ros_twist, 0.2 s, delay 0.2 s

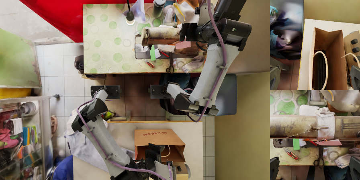R 275 -264 364, 47 2 -88, 0 -100 -2, 90. L -311 -128 368, -6 -75 -66, -99 -3 12, 90. Camera 11 2 881, -1 0 -100, -1 -100 0

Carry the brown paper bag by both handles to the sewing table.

right_twist: {linear: {x: 0.000, y: 0.000, z: 0.000}, angular: {x: 0.00, y: 0.00, z: 0.00}}
right_gripper: {position: 0.090}
left_twist: {linear: {x: -0.048, y: 0.007, z: -0.021}, angular: {x: -0.04, y: -0.06, z: -0.04}}
left_gripper: {position: 0.090}
